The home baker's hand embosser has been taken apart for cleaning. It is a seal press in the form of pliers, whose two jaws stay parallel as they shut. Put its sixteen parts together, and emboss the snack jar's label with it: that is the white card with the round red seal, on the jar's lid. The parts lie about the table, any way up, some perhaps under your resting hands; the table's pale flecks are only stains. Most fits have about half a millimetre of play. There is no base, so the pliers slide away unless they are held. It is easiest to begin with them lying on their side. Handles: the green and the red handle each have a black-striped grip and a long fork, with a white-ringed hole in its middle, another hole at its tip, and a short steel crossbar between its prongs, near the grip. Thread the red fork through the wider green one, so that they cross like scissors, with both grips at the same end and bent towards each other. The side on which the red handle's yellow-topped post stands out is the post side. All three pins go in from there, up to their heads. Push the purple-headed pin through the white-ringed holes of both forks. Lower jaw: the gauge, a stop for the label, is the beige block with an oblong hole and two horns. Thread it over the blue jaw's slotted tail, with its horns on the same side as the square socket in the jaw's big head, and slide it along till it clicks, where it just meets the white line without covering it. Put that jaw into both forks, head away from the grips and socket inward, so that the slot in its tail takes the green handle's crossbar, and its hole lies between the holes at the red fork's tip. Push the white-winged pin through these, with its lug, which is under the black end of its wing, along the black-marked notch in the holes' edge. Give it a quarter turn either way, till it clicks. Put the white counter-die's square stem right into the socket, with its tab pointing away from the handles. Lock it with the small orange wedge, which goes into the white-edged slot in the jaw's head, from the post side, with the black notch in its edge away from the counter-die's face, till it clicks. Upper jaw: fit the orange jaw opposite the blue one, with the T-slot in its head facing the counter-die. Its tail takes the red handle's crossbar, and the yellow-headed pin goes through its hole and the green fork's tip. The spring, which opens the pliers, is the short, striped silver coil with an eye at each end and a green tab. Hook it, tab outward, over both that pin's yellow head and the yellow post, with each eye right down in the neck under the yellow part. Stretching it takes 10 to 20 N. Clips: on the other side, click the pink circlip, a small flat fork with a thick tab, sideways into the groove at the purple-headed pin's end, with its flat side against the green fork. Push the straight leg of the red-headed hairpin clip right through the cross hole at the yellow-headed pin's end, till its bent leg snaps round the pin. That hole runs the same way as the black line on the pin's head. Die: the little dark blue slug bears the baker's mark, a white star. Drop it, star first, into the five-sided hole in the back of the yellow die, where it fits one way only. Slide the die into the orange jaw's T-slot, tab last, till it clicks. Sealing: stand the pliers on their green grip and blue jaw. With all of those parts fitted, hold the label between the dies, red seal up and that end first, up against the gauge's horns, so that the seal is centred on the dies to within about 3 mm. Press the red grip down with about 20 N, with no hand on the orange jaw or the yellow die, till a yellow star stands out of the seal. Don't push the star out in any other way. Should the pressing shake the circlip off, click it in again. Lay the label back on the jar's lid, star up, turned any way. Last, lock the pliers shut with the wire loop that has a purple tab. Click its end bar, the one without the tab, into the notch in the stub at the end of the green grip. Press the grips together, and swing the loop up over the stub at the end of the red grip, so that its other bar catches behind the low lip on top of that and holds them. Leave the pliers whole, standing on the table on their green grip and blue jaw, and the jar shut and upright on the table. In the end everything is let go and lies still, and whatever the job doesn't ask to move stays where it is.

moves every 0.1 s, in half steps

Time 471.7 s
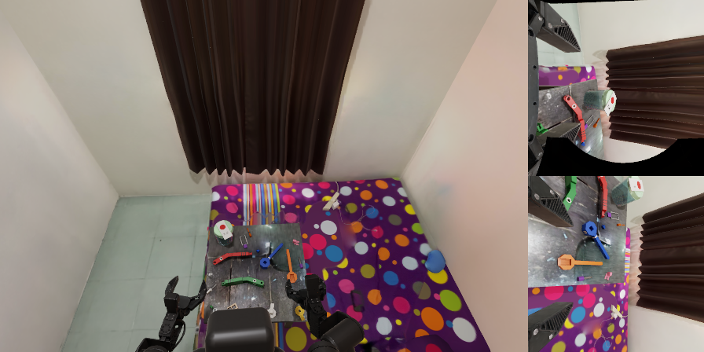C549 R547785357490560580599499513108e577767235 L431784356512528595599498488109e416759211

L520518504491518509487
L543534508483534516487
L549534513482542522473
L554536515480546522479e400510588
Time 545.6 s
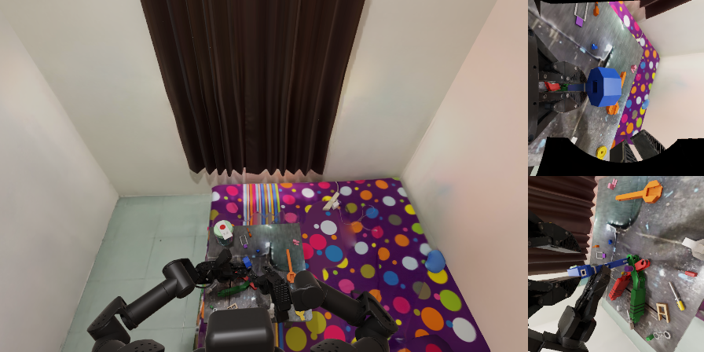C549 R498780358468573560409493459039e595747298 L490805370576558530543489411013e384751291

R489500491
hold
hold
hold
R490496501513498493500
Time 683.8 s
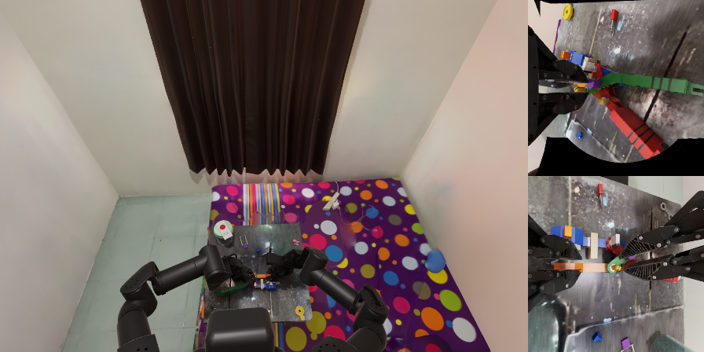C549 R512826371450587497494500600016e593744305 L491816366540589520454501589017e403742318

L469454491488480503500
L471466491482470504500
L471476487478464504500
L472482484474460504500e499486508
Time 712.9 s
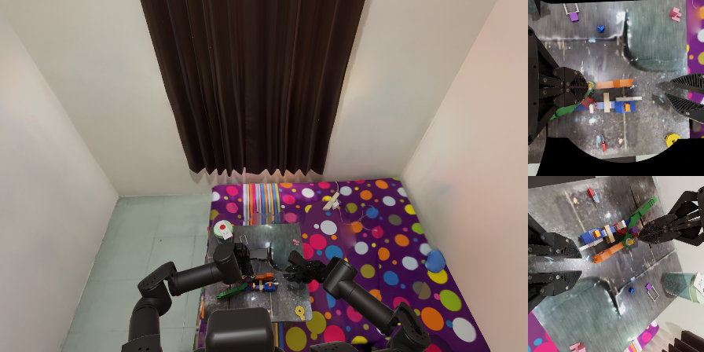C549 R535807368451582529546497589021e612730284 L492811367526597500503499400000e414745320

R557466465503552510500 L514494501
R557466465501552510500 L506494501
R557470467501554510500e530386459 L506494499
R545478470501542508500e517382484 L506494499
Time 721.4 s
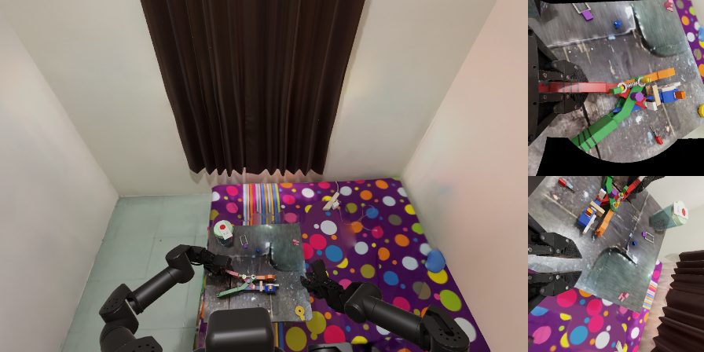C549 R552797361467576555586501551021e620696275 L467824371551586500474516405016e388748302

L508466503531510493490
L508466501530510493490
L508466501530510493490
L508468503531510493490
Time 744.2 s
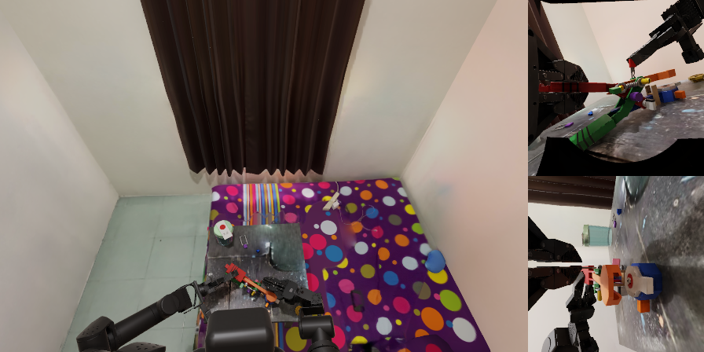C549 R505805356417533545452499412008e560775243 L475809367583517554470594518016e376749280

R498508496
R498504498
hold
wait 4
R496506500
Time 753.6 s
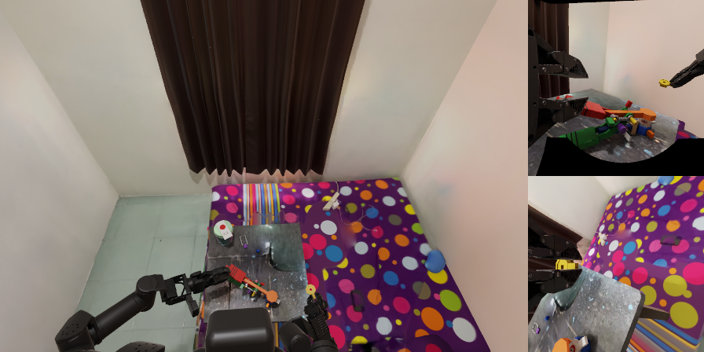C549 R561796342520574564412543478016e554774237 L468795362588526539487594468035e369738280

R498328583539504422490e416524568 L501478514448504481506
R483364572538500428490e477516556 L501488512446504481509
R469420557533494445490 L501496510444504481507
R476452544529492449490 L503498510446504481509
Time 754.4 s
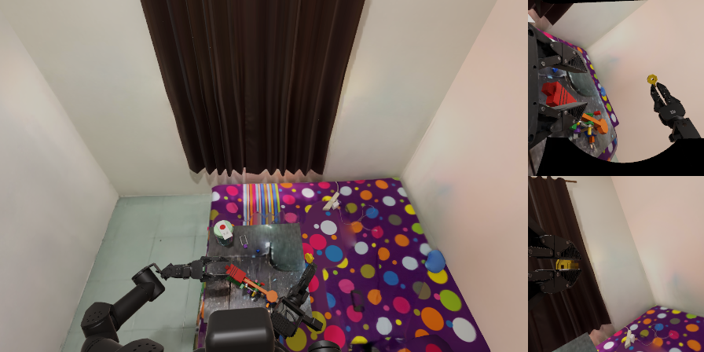C549 R556766362551499586478596514015e562777254 L469791365598518512505539408053e379746291

R471480529530486451490 L505514506444504481500
R468480527529484449490e534490497 L505516508446504483500
R468484527529484449490e514494475 L505518506448504483500
R478502520526484451490 L505518506452504482500
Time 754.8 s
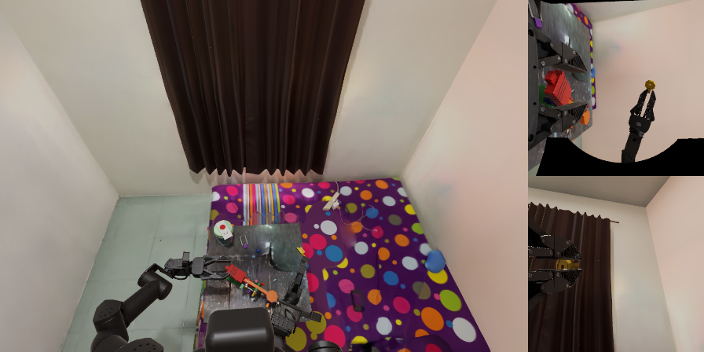C549 R549762367536467587507594533016e569775255 L470794367599509505505503400053e384750294

R476500520528482451490 L505520506456504484500
R472500523527480449490e527492512 L518516504469502489500
R468500525527478449490e526492522 L532510503479502494500
R470502523525476449490 L528506499486502495500
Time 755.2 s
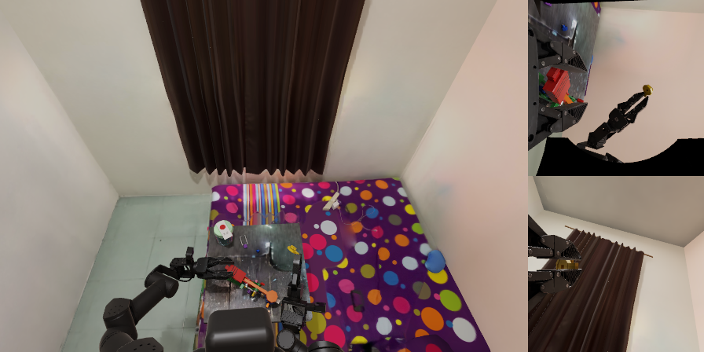C549 R541762372502440580533576557016e575773259 L474797368600500502502477403053e389753297

R468504523525472449490 L518504500492502497500
R464504519526470451490 L506504499
R462506520522472454490 L504500500
R453512516520468452490
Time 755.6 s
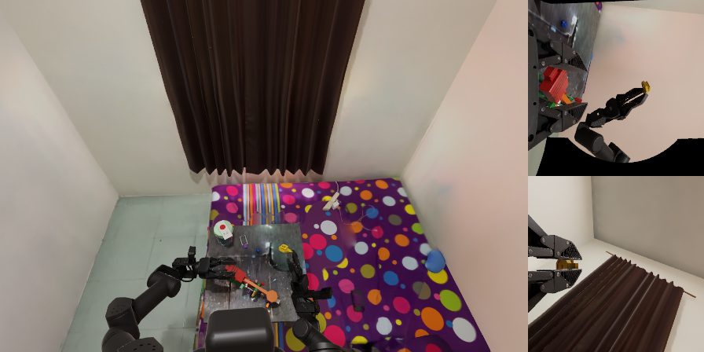C549 R532764375463434565540552576016e583769268 L475797368600500501501475403053e391754298

R447518513517462450490
R447522513515462450490
R447522511513462451490e521474552
R444528505510462455490e517474549
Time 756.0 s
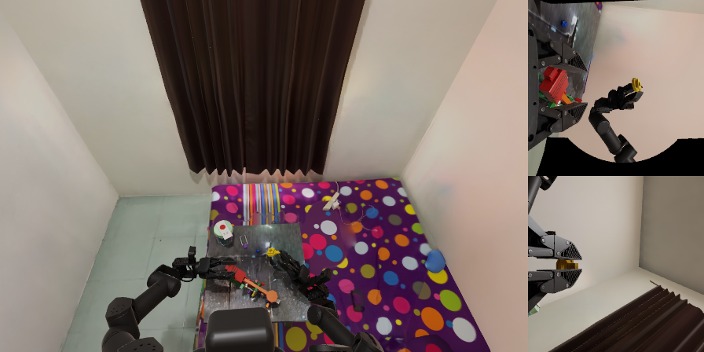C549 R520771376426449543531531590016e588763279 L475797368600500501501475403053e391754298

R448530505508466457490
R433542492504466459490
R424550483498466462490
R418556478494466462490
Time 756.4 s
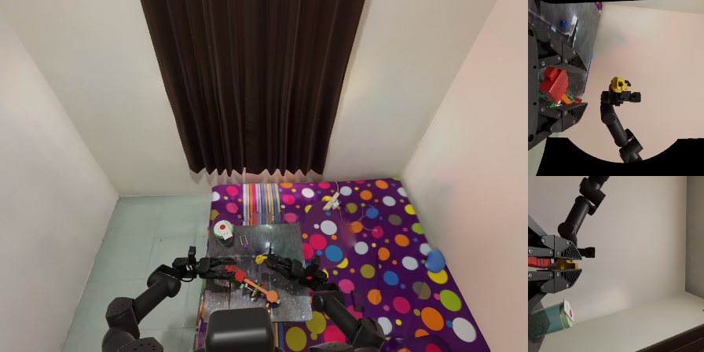C549 R505781373406474521515524596016e590759289 L475797368600500501501475403053e391754298

R422552481494466462490
R432546482497470468490
R441536487497476472490e481492536
R455526490498482480490
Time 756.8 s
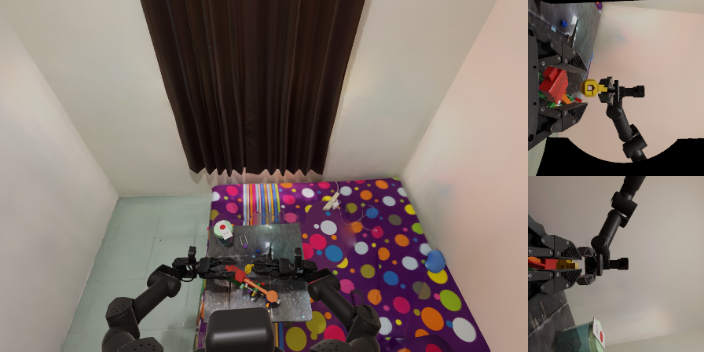C549 R492792369400497502501526596016e588756296 L475797368600500501501475403053e391754298

R470508497501488490490
R486504499502494496490
R496502496
hold
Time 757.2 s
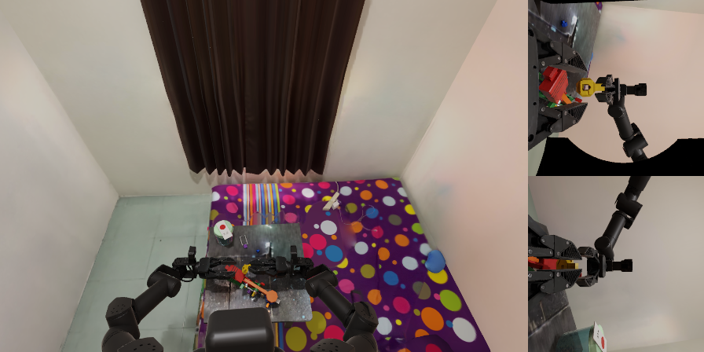C549 R489793369400499499499526597016e586756298 L475797368600500501501475403053e391754298

hold
hold
hold
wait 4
L524504500
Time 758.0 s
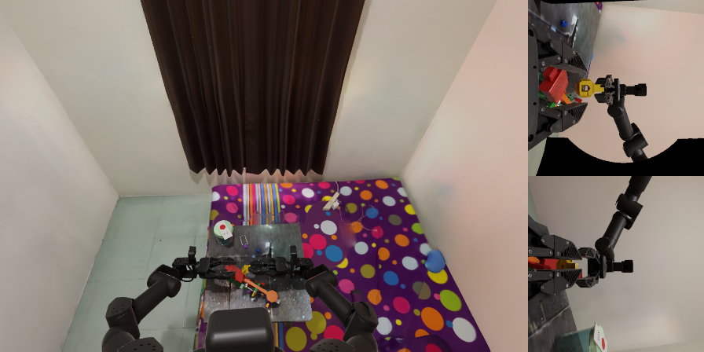C549 R489793369400500499499526597016e586756298 L476797368600500501501475403053e391754298

L546508500500498502500
L550504497
L538500496
L526500498
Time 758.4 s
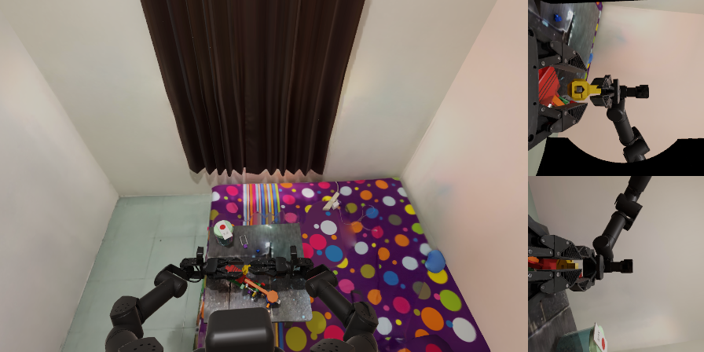C549 R489793369400500499499526597016e586756298 L484798368600500502502475403054e393755299

L520500496
L510502497500502500460
L504504498500502500460
L502504498500500500460
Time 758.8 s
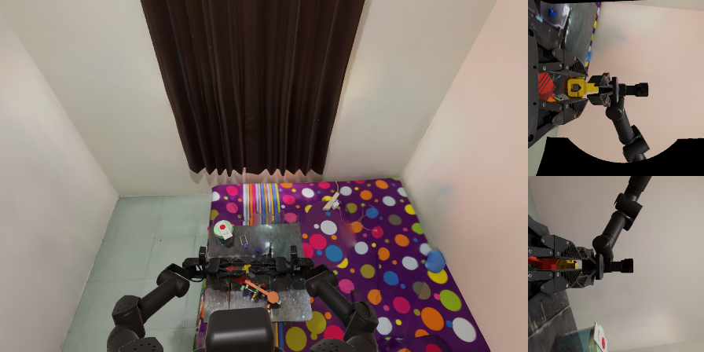C549 R490793369400500499499526597016e586756298 L486797368600500501501475403039e394755299

L500504500500498502463
L500504500500498502463
L498504500500500500463
L498504500
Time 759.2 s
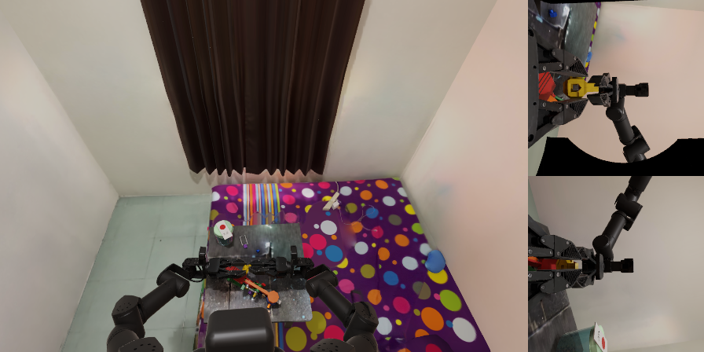C549 R490793369400500499499526597016e586756298 L486798368600500501501475403039e394755299

L498504500
L500504500
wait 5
R498498500500500500514
R498498500500500500509
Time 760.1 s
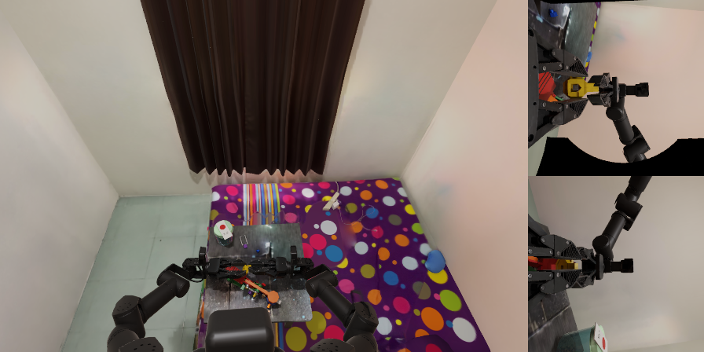C549 R489793369400500498498526597019e586756298 L487798368600500501501475403039e394755299

R498498500500500500507
R504502504
R504502504
R504502504
R504504504
R528504503
R553502505
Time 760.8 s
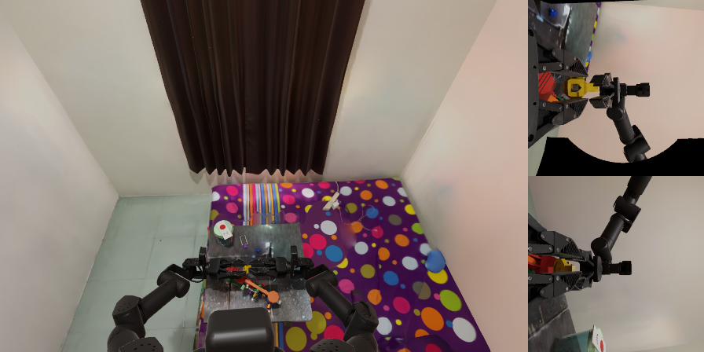C549 R491792368400499497497526597023e587755298 L487798367600500501501475403039e394756299

R567504508
R569506508
R572510501496518482500
R578512499493532467500
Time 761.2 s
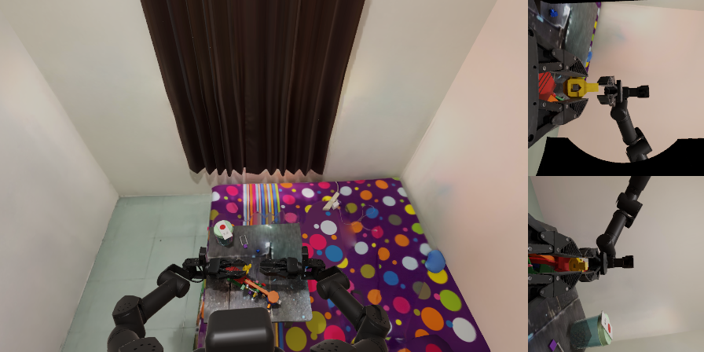C549 R504793369400507506508527596024e596749293 L487798368600500501501475403039e394756299

R587508484490534461500
R588506478490538459500
R592508477490540455500
R592508475490538455500
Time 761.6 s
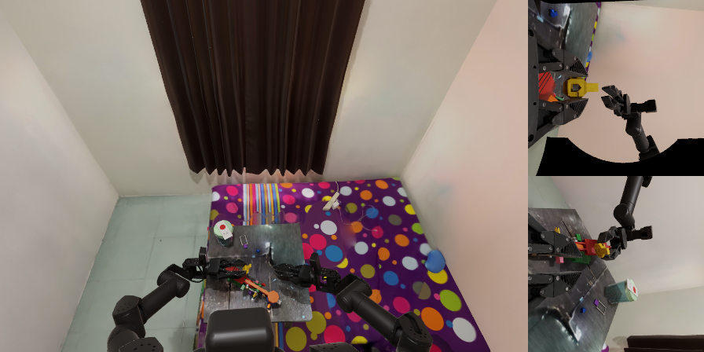C549 R522795367413538532544527586024e614728280 L487798368600500501501475403039e394756299

R590504478490538455500
R592506479490540455500
R590502480490538455500
R589504480490538455500
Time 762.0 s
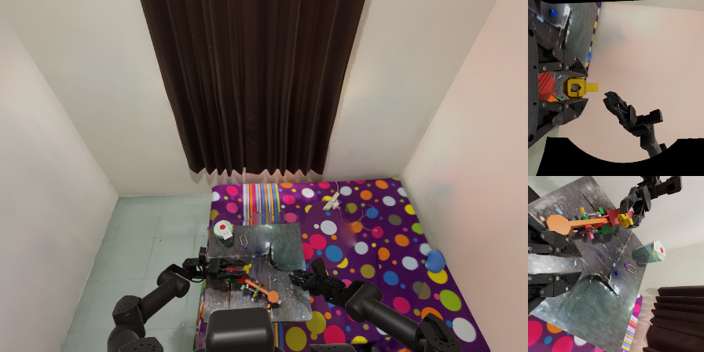C549 R541797363443566550574514566024e620708273 L487798368600500501501475403039e394756299

R573498487494532462500
R555494491495524472500
R540496496496516480500
R528494503499510486500
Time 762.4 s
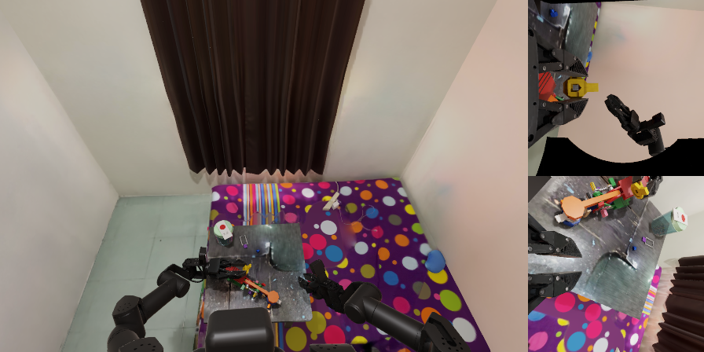C549 R550798360465576554585502553024e621702271 L487798368600500501501475403039e394756299

R518494504501506494500
R509494505
R510498503
R508500501
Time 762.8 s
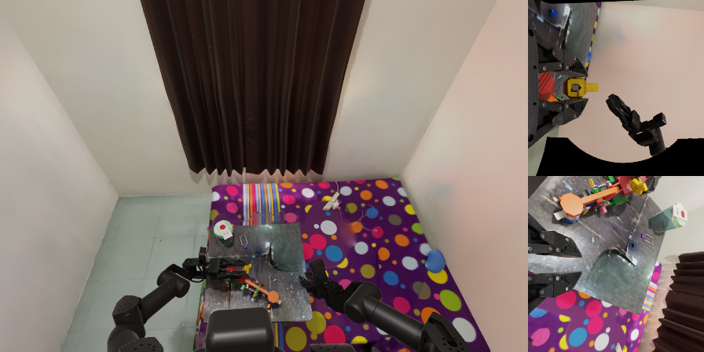C549 R551797361466576555586501552024e621702271 L487798368600500501501475403039e394756299

R508500501
R508500501
R510500501
R510500501
R506500501
R504500502
R504500502
R506500501
R506500501
R504500502
R504500502
R504500502
R504502502
R504502502
hold
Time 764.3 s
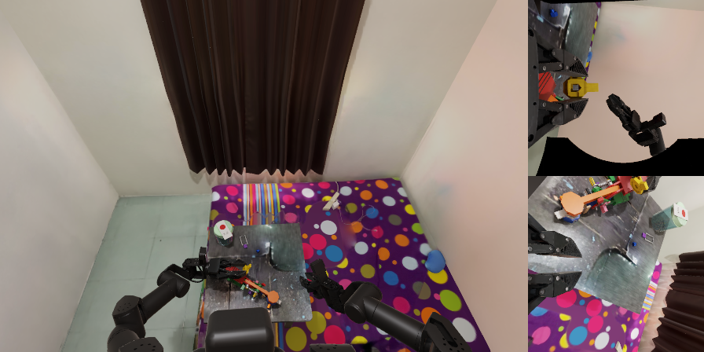C549 R552797361466576555586501551024e621702271 L487798368600500501501475403039e393754300

L515458507502500518490
L532414515505500536490
L546390518512506543490
L554410515511506549490
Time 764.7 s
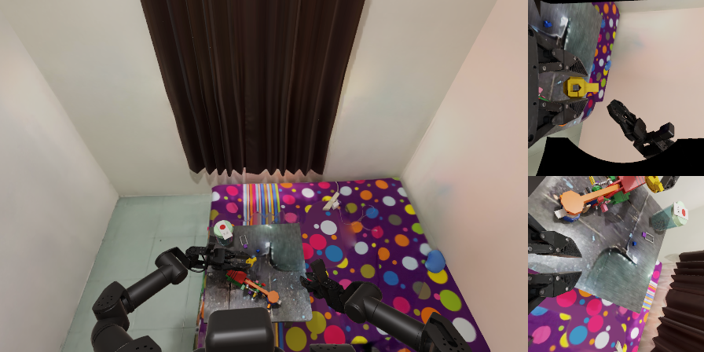C549 R552797361467576555586500551024e621702271 L493786372596528503509478403039e385741304

L556442517511506551490
L556462521513506553490
L558500521511506553490
L560524519511506553490e588470578
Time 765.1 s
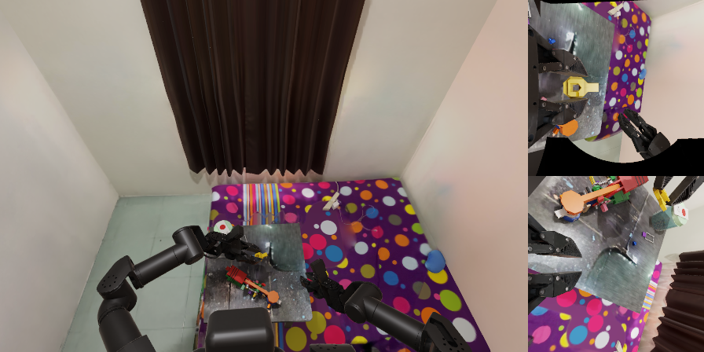C549 R552797361467576555586500551024e621702271 L503784376577563504514489402039e392729318

L550568517508504547490e594496562
L546588516507504535490
L527610510503502528490
L520616502500502520490
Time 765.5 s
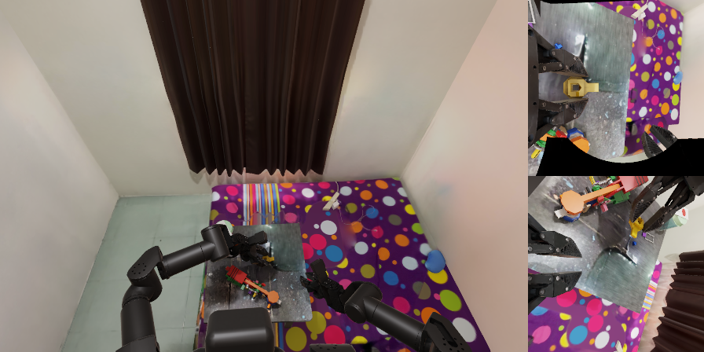C549 R552797361467576555586500551024e621702271 L510803380559580506514498401039e410731327

L516620502502500518490
L516622501502500518490
L514596497499502512490
L508574497499502508490e541536490
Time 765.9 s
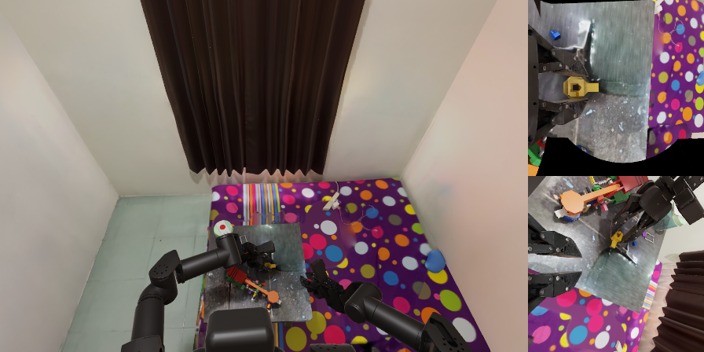C549 R552797361467576555586500551024e621702271 L513824381550586507513501401039e421737327

L504548498e523530490
L509532491
L506516497
L502512498
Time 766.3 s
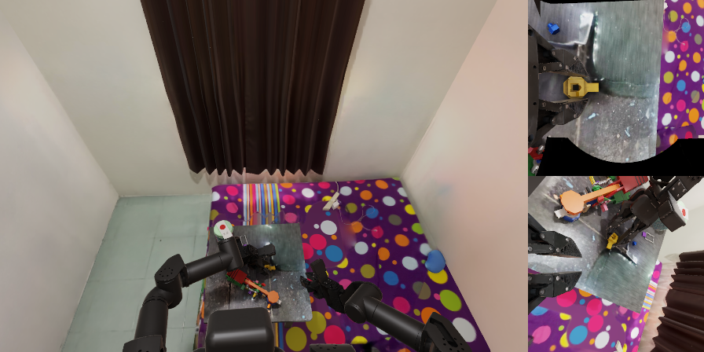C549 R552797361467576555586500551024e621702271 L513830381550587507514500401039e424741326

L504506496
L506502495
L506500497
L504500498
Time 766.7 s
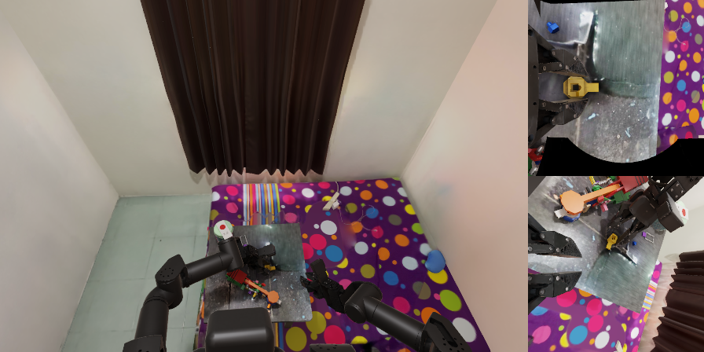C549 R552797361467576555586500551024e621702271 L513831381550587507514500401039e425741325

L502500496
L504500496
L504500498
hold
L502500496
L504500496
L504500496
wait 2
L502500498500500498514
L502500498500500498513
L500500498500500500511
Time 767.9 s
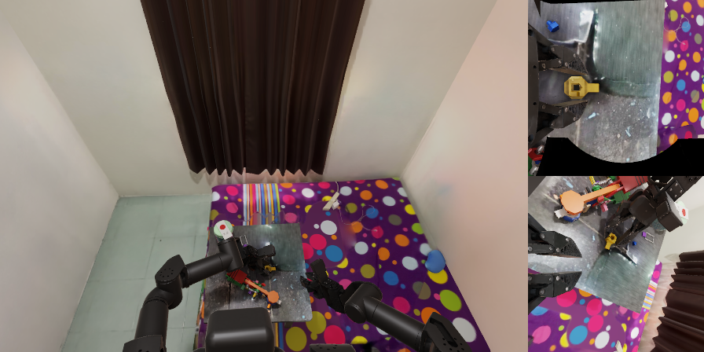C549 R552797361467576555586500551024e621702271 L513831381550586507514500401048e425741325

L502498500500500500505
hold
hold
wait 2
L488474497
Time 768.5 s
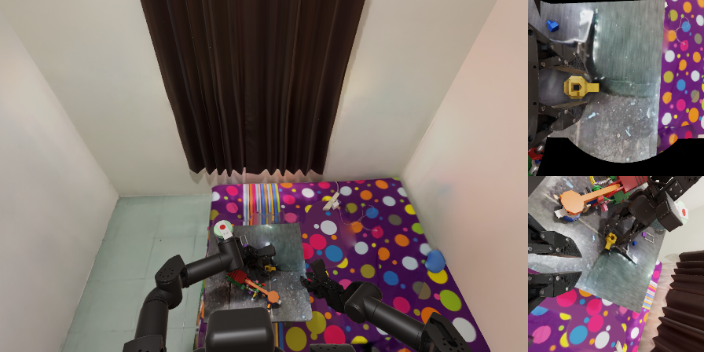C549 R552797361467576555586500551024e621702271 L513831380550586506513500401051e423741325

L471448495
L456420498502494500500
L449406495504490498500
L445392491504486496500
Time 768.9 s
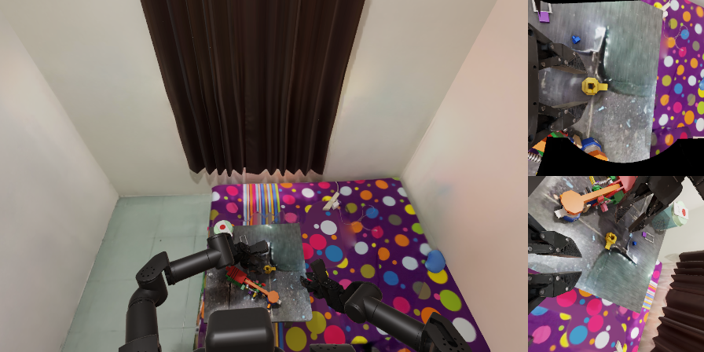C549 R552797361467576555586500551024e621702271 L503815378550586509519500402051e410736324

L439388488504482496500
L428396487506478495500
L416410484506474495500e419506451
L399436475503470494500e415520432
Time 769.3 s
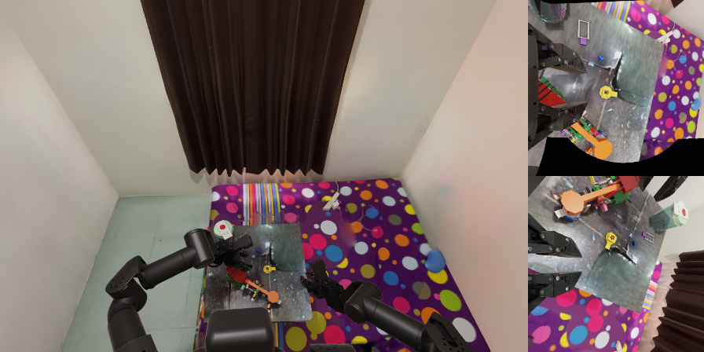C549 R552797361467576555586500551024e621702271 L487796375549584521537502407051e393733316

L391454470503466492500
L377478469503462494500
L376490467505462493500
L374504466503462494500
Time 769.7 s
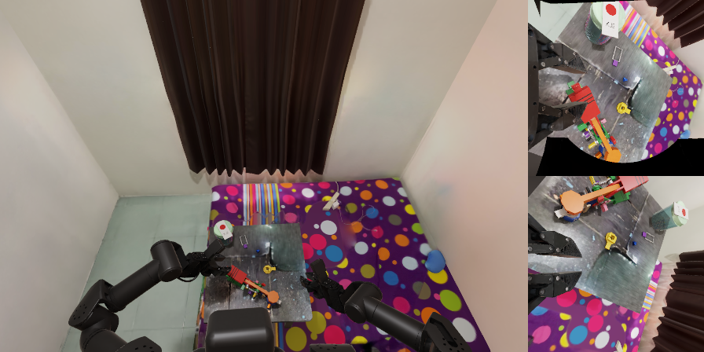C549 R552797361467576555586500551024e621702271 L462791369546581537561502421051e375734296

L374512466503464494500
L372520464504462496500
L374526460502462496500
L390530462500468496500
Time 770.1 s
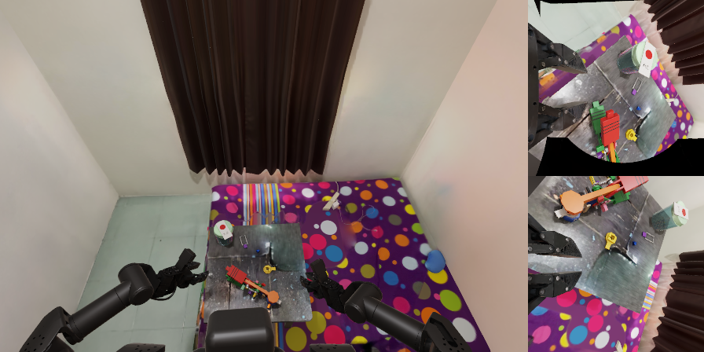C549 R552797361467576555586500551024e621702271 L440792364539577550578501438051e361721274

L402532465500472498500
L433526472498480500500
L455522474496488500500
L483508488
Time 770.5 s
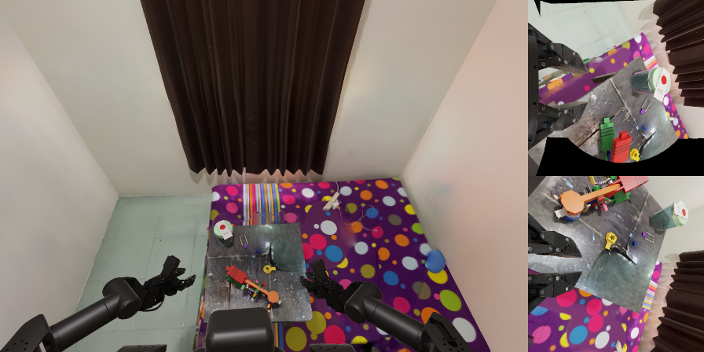C549 R552797361467576555586500551024e621702271 L424796360532576556587500451051e358707266

L491506493
L500504496
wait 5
R463520530502494500500
R423540559502488502500
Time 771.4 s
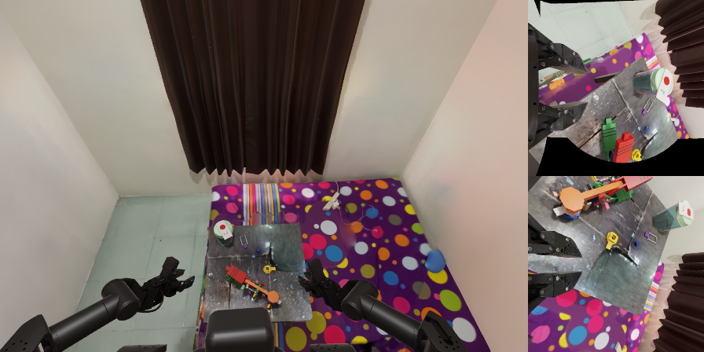C549 R548801364466577554584499554024e619709275 L424797359531577556587500451051e358706265

R399540578505486506507
R401538584507488505507
R401538582507488507509
R401542578505486506506
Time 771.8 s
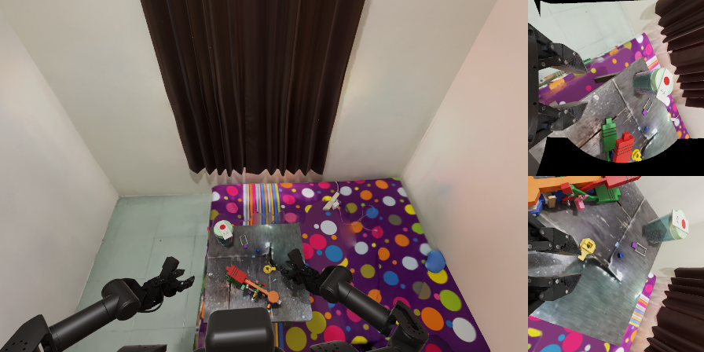C549 R529811380459574553579500562031e609734288 L424797359531577556587500451051e358706265

R405544575502488504505
R403542575505488506500
R416538566504488504500e422558551
R427536555502490504500e428546543
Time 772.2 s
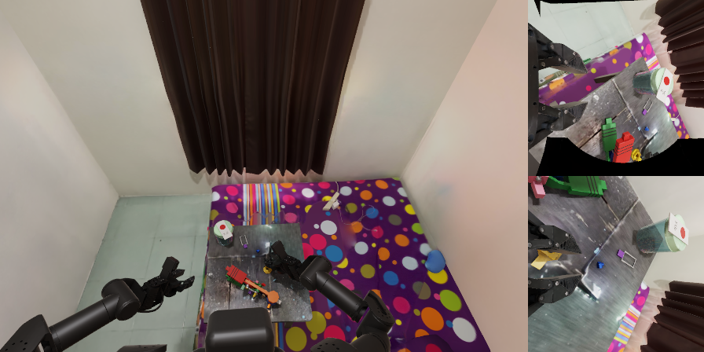C549 R511820393452572551573500569035e594747300 L424797359531577556587500451051e358706265

R448522541500494504500
R467512529
R486502517
R493498507
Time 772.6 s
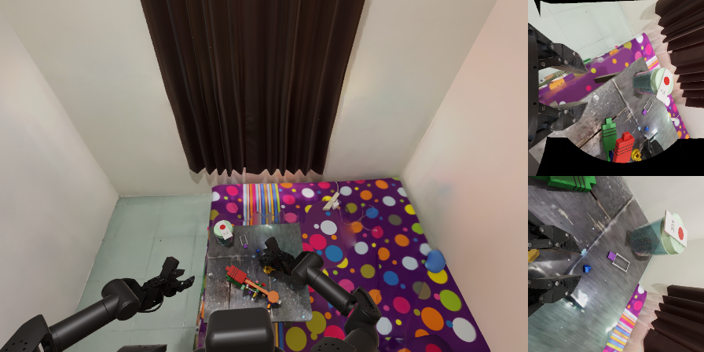C549 R505823398451571550572500570035e587750305 L424797359531577556587500451051e358706265

hold
hold
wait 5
R502504504502484500500
R503508510502468500500
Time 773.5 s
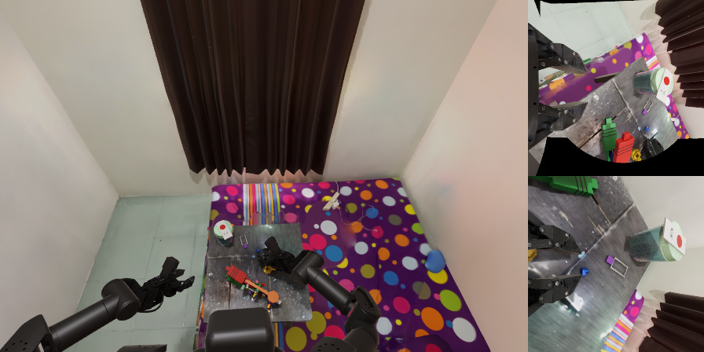C549 R504823398446571545564501576035e587749306 L424797359531577556587500451051e358706265

R502524522500482498500
R486534527
R469532517
R475528514
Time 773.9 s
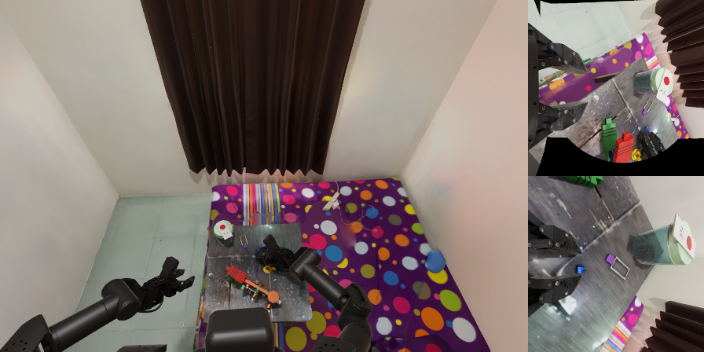C549 R501829403444571543561500579035e581750310 L424797359531577556587500451051e358706265

R487518513
R491512507
R496506504500500500465
R498502500500500500465
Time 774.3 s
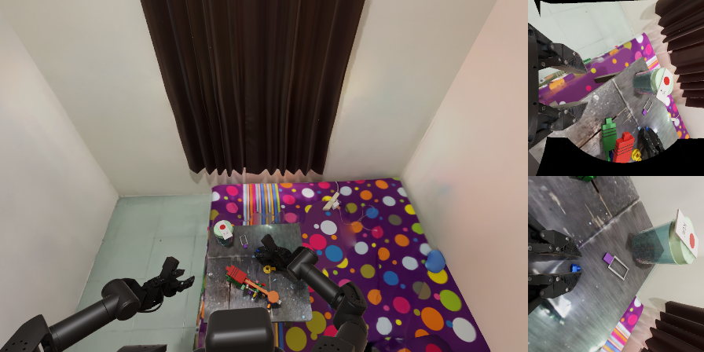C549 R499831404444571543561500579020e578751311 L424797359531577556587500451051e358706265

R502502500500500500475
R504502498500500500485
R504504498500500500485
R502502500500500500485
